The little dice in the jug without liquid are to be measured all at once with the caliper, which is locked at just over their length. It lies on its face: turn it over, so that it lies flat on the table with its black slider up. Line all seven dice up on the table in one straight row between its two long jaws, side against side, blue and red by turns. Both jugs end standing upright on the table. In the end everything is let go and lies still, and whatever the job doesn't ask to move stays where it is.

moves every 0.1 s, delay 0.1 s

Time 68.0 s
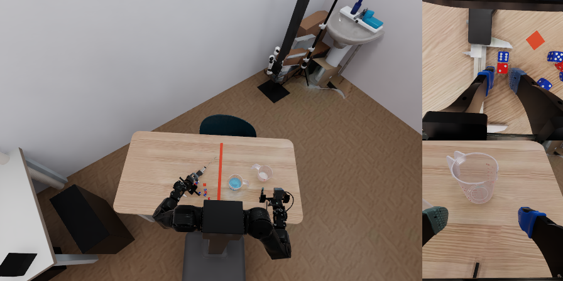C562 R589812333502549587600500498095e574761248 L472834344530589534575501434022e441763284

hold
L501492500
L501485500
L502479497500499501500
L504477492499497501500
L516486482500495500500
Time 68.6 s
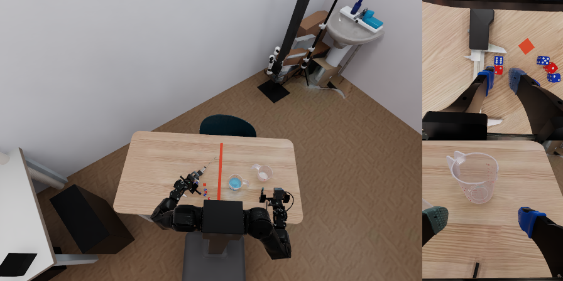C562 R589812333502549587600500498095e574761248 L475827344530589535576500435022e440762282

L522496474500493500500
L521503471497496500500
L522503474497496499500
L518502479499495499500
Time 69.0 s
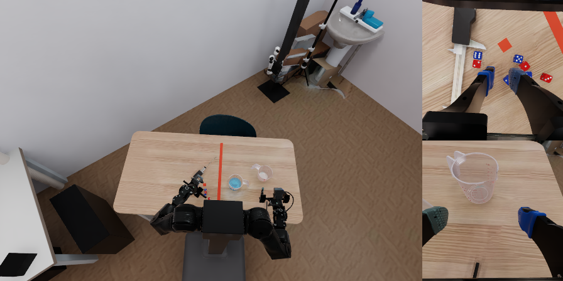C562 R589812333502549587600500498095e574761248 L482824336525589539582502443022e440763275

L518502480499497499500
L514502483499497500500
L511501488
L508505491499499499500
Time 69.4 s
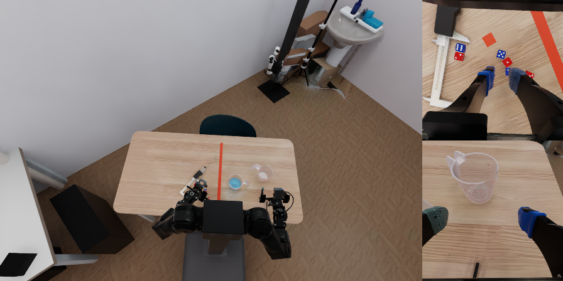C562 R589812333502549587600500498095e574761248 L487824330524589540585501447022e442764271

L504507494
L503509495
L502509496499499500500
L502509496
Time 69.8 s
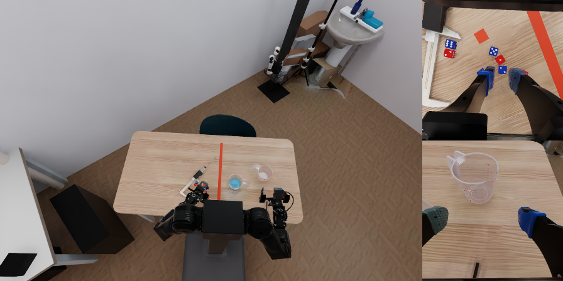C562 R589812333502549587600500498095e574761248 L489827329524589539585500447022e443765270

L502508496500499501500
L501506497
L501503497
L499502499
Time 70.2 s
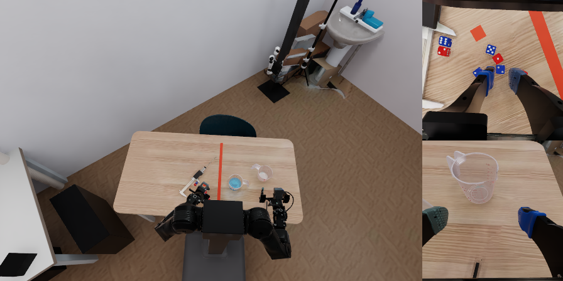C562 R589812333502549587600500498095e574761248 L489829328523589539585501448022e444765270

L499501499
hold
L499501499
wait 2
L499505499
L500508500
L501509499
L502507501500499499500
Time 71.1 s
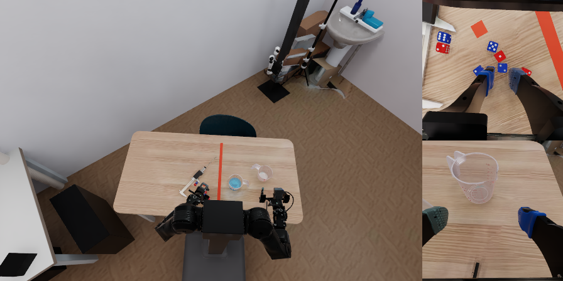C562 R589812333502549587600500498095e574761248 L489832327522590539586501449022e445766270

L501506501
L501506502
L501505502
L502502502
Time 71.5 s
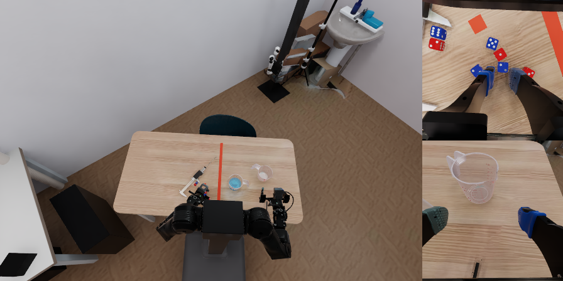C562 R589812333502549587600500498095e574761248 L488835327522590539586500450022e446766270

L502499502
L502498503
L501499503
L502499502500501500487
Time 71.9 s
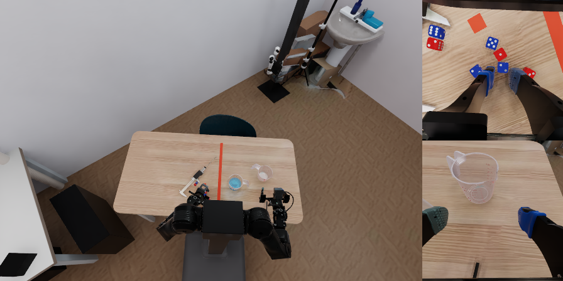C562 R589812333502549587600500498095e574761248 L489835327522589539586500450022e446767270

L501499501500500500487
L501499501500500500493
hold
hold
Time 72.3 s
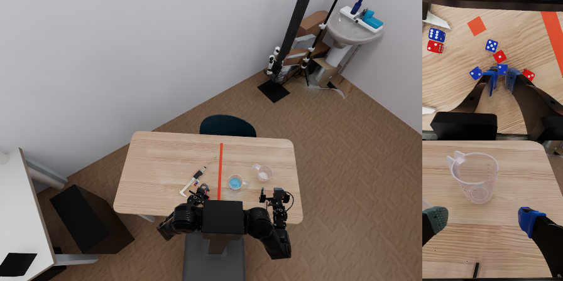C562 R589812333502549587600500498095e574761248 L489834328523589539586500449013e446767271

hold
L500500500500500500506
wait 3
L500492500
L500485500
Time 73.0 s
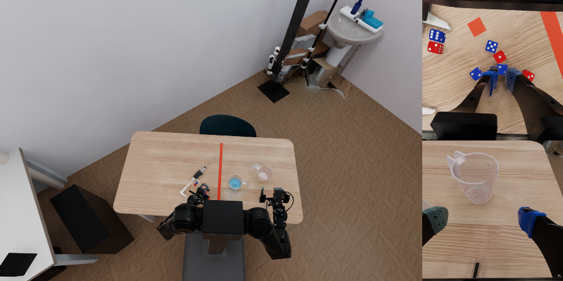C562 R589812333502549587600500498095e574761248 L490833328523589539586500449013e445766271

L492479503500502500500
L482478503500503500500
L471487508500505501500
L464498510499507501500
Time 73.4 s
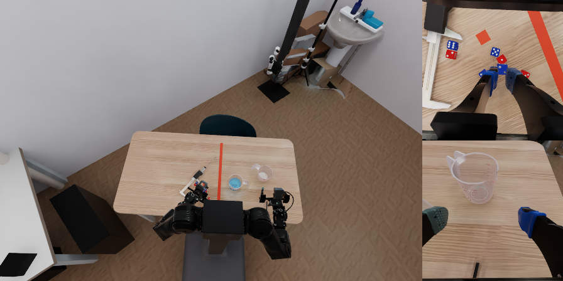C562 R589812333502549587600500498095e574761248 L486825330527589538583498444013e441763271

L461503512500506502500
L461502516502505503500
L467502514501505502500
L471501513500504501500
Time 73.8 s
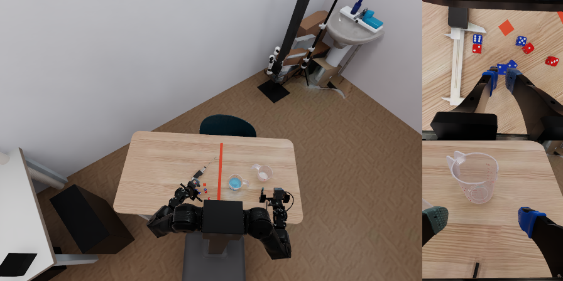C562 R589812333502549587600500498095e574761248 L473827334529589534577499436013e436759274

L480500510
L489505510501501501500
L497509509
L500509508
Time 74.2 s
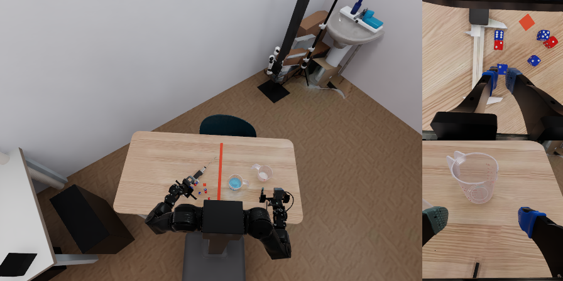C562 R589812333502549587600500498095e574761248 L468829338529590533575500434013e435759278

L503506507
L503506506
L504506504
L504506504
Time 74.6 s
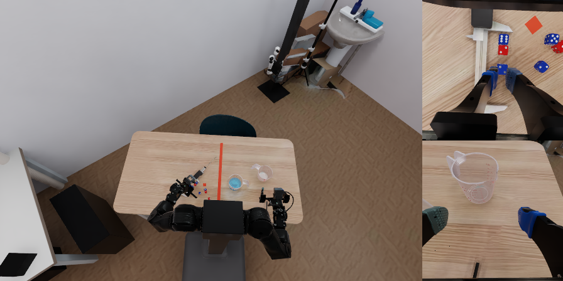C562 R589812333502549587600500498095e574761248 L469832340529590534575500434013e437761280

L504506504
L503505504
L502502502
hold
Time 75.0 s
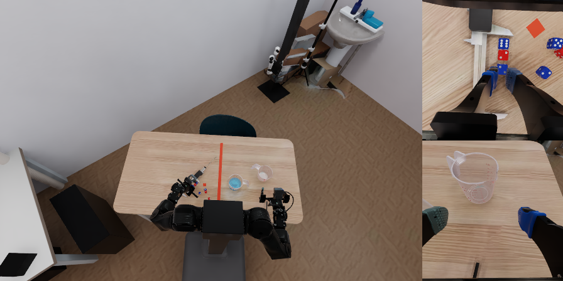C562 R589812333502549587600500498095e574761248 L470833341529589534575500434013e439762281

hold
hold
L501502502
L502503504
L503502503
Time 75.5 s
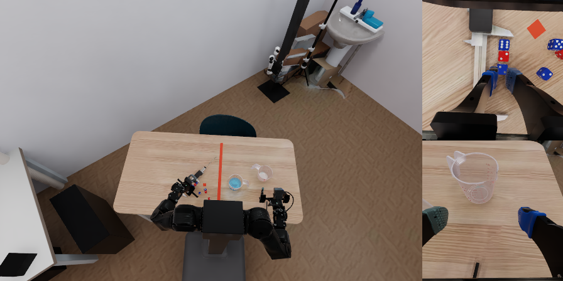C562 R589812333502549587600500498095e574761248 L470834341529590534575500434013e439762282

L502500501
L500500500500501500514
L500500500500501500509
hold
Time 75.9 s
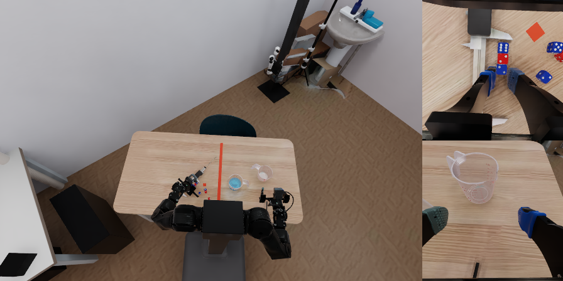C562 R589812333502549587600500498095e574761248 L471834342530589534575500433023e440762282

hold
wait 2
L500493499
L500485500
L503479498500496500500
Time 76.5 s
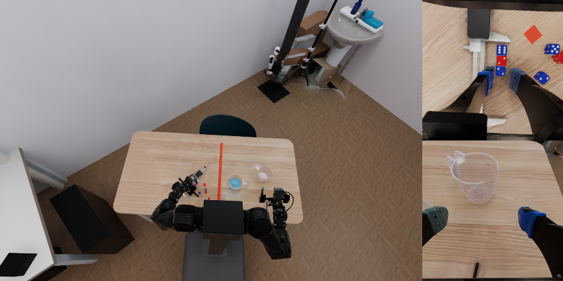C562 R589812333502549587600500498095e574761248 L472831342531589534574500433022e439762281

L504477496500492501500
L512486491499488500506
L516495489499484499506
L521501485498483498500
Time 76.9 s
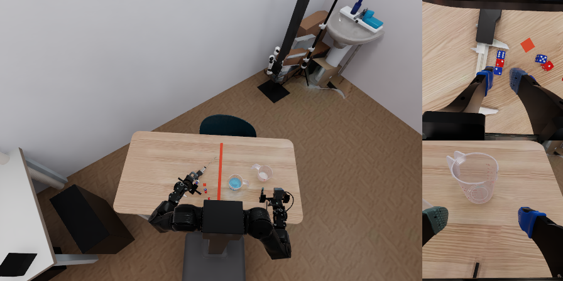C562 R589812333502549587600500498095e574761248 L473825342522589540586503448027e439762277

L524501485499483498500
L523501487499482498500
L524501487499482498500
L524500487499482498500
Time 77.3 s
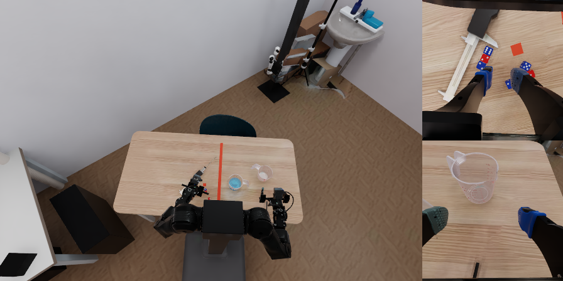C562 R589812333502549587600500498095e574761248 L480825338509589546597503474027e445766272

L525500487499483497500
L524501488499484497500
L521502489498486497500e533510485
L517501491498490498500e532508484
